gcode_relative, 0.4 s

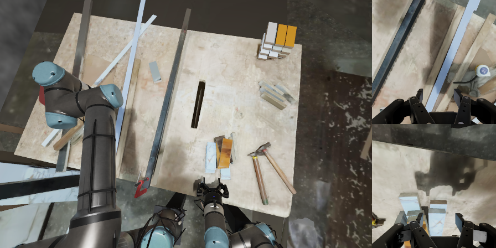R 257 17 84, 56 5 -83, -9 100 -1, 68. L 527 565 232, 3 1 -100, -42 91 0, 66. Camera 330 97 935, 22 10 -97, 14 -99 -7

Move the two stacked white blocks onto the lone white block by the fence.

T1 G91 G1 X-0.6 Y-0.5 Z1.1 A0.0 B0.0 C0.0 S68.7
T2 G91 G1 X-0.1 Y-0.4 Z-0.1 A0.0 B0.0 C0.0 S65.6
